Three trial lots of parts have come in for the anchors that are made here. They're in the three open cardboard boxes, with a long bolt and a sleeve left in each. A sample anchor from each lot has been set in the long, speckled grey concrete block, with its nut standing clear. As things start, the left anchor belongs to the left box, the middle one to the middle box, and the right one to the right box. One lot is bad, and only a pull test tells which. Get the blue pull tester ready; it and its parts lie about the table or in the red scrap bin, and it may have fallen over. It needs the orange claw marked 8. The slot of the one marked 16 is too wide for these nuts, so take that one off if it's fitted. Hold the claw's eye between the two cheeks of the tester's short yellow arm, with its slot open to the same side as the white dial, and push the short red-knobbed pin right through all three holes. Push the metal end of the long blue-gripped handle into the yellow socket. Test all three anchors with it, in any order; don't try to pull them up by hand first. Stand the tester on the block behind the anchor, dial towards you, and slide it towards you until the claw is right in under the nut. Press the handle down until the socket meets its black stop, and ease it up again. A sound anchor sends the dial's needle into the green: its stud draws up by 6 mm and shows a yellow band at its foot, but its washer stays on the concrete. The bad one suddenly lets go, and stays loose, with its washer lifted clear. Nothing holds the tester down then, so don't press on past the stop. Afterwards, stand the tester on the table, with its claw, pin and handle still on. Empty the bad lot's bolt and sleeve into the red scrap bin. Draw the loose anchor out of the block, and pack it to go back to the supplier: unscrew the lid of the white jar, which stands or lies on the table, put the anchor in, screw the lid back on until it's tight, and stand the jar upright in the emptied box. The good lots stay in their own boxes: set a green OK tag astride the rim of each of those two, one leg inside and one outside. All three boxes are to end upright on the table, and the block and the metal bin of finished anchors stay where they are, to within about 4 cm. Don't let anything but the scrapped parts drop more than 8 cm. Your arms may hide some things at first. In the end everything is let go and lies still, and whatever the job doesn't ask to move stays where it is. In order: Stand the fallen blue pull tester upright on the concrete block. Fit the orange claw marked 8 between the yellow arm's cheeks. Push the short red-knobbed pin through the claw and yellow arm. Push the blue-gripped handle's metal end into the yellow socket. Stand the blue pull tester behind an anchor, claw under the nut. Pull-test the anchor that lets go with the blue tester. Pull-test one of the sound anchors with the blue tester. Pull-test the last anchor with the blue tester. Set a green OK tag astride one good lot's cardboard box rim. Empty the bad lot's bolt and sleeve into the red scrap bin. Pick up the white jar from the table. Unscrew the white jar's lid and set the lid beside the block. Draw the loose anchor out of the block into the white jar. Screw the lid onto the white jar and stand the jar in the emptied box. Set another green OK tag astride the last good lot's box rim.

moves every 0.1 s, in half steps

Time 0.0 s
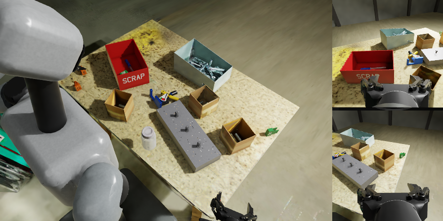C552 R562703319533561572591498460090e453671225 L407703480575559530536502407089e306673384

L504500501e501500504
L517498507499502498500e499496518
L536494514497504495500e499494541
L552494522496506493500e500490560
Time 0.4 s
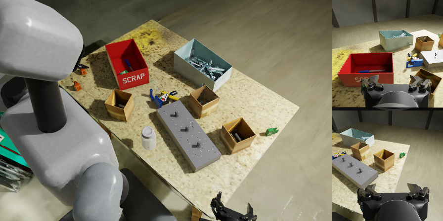C552 R562703319533561572591498460090e453671225 L412702482577557528535500406089e306672390

L567494529494506490500e504486576
L580496532492506490500e508482591
L593500531490506491500e517478604
L606506531488506492500e526474617
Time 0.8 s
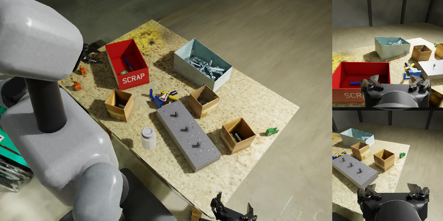C552 R562703319533561572591498460090e453671225 L431700489582553522531492405089e309668410

L614512529485506494500e539470624
L621520527484504498500e554466629
L627530522483502502500e568462630
L631540515481502507500e583458628
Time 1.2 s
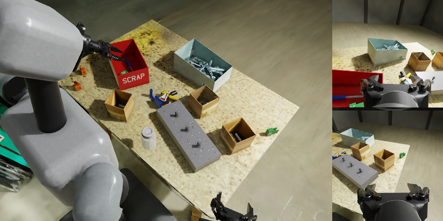C552 R562703319533561572591498460090e453671225 L457704493583554513528479406089e321660436

L628554508482502512500e599456624
L624564501483500516500e610456613
L620574493484496521500e624456602
L610576491489496524500e632452588
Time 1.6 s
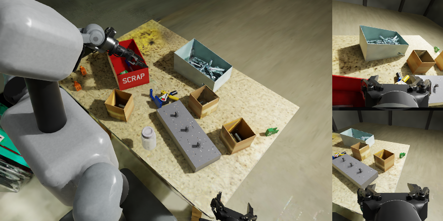C552 R562703319533561572591498460090e453671225 L483718492576565507533472410089e345651459

L602580484493496527500e638456573
L588582482496494530500e642458557
L576582479500494531500e642460543
L562578479504494530500e638464527
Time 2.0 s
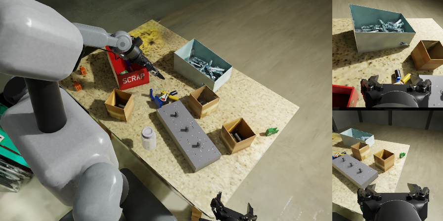C552 R562703319533561572591498460090e453671225 L502734488560580508542477412089e374643470

L553568479507494529500e631468515
L543560480507494527500e624470502
L536550483510496525500e611474495
L524542488510496523500e598480489
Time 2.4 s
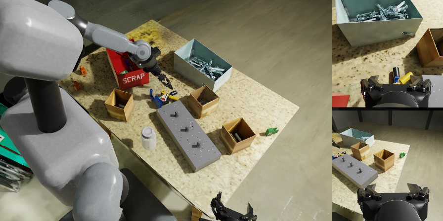C552 R562703319533561572591498460090e453671225 L510746483543589515549491413089e399637471

L520532489509496519500e582484487
L512526493508496515500e564488486
L512516495506498510500e547492488
L506510500505500505500e527494493
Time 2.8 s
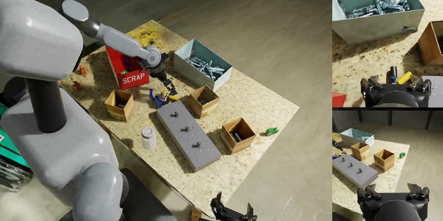C552 R562703319533561572591498460090e453671225 L513751481534592520551500414089e411635469

L501504502e511498497
hold
hold
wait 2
L503508503500498500495
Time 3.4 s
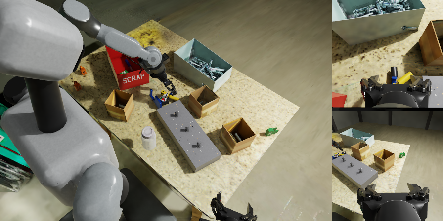C552 R562703319533561572591498460090e453671225 L513751481534592521551501414089e413635468

L507518504500498500495
L507526504500498500494
L509528505500498500494e527502493
L509528505499500502494e532500490
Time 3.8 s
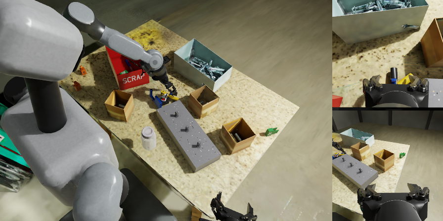C552 R562703319533561572591498460090e453671225 L515756482534592521552501415081e416636467

L508526508499500502494
L508524510500498500494
L507526506500500500494
L509528505500502500494
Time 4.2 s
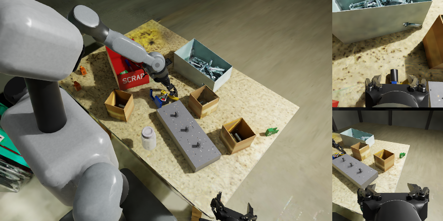C552 R562703319533561572591498460090e453671225 L517761483533592521552501415073e420638467

L509526506500500500494e525504492
L503516503500500500494e519496493
L498504501501500502494
L498502501499500502494
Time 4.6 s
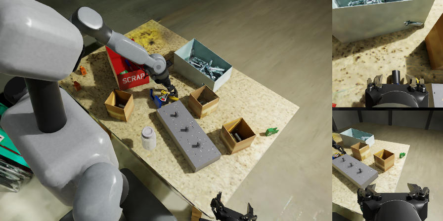C552 R562703319533561572591498460090e453671225 L518763484533592521553501415065e423639466

L501500498500500500494
L500500500500500500494
L499500498500500500494
L501500498500500500494
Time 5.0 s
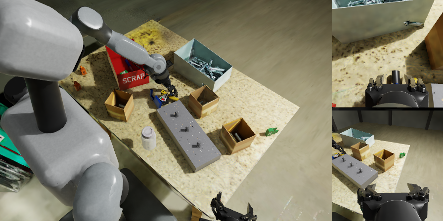C552 R562703319533561572591498460090e453671225 L518763484533592522553501415058e423639466

L500500500500500500494
L500500500500500500494
L500500500500500500494
L500500500500500500494
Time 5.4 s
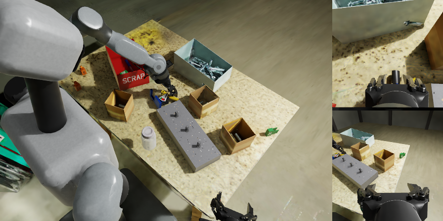C552 R562703319533561572591498460090e453671225 L518763484533592522553501415050e423639466

L500500500500500500494
L500500500500500500494
L500500500500500500494
L500500500500500500494
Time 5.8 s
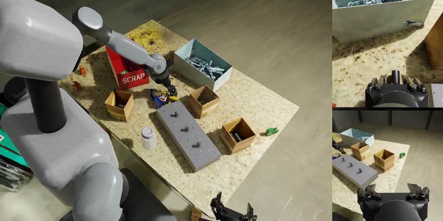C552 R562703319533561572591498460090e453671225 L518763484533592522553501415042e423639466

L500500500500500500494
L500500500500500500494
L500500500500500500494
L500500500500500500494
